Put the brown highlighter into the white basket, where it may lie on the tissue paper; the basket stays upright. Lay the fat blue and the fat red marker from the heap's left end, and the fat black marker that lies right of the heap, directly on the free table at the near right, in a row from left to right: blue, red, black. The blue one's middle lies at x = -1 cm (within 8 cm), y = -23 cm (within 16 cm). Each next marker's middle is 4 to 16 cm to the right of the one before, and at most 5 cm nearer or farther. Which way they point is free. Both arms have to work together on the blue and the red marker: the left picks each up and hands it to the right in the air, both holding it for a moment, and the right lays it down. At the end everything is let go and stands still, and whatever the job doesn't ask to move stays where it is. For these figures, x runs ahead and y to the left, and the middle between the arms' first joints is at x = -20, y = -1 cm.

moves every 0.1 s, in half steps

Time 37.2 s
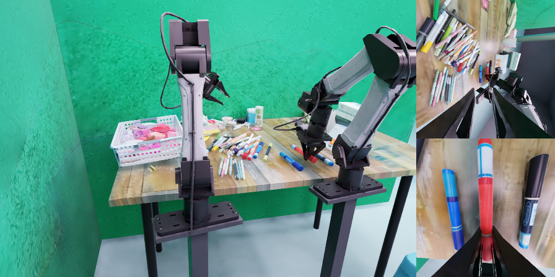C521 R589602465493598517597502525016 L515553484573564522561424520032

R516530491496500493490 L500506497
R513520491
R512514492
R510512494
R510512494
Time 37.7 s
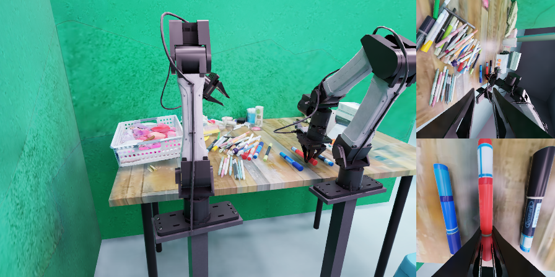C521 R589604465494598517597501525016 L515553483573565522561424520032

R510512494
R509510495
R506506498
R504502499
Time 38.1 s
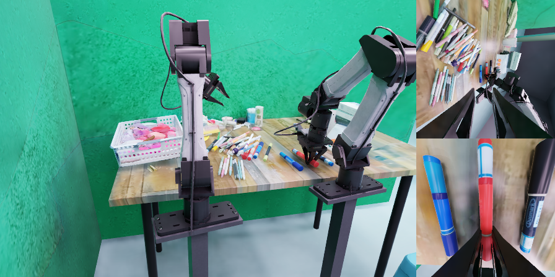C521 R590605464496599516597500525016 L515553483573565522561424520032

hold
R500500500500500500518
R500498500501500502518
R500476497501500502515
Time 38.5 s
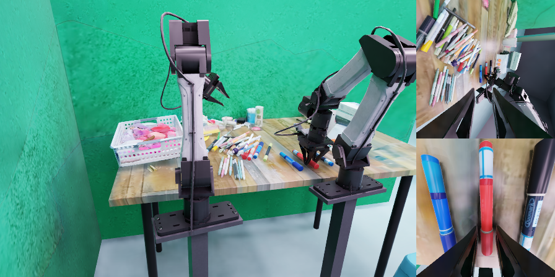C521 R591605464496599515597500525032 L515553483573565522561424520032

R500452494
R498412501
R493378522508500503500
R489378533512500505500
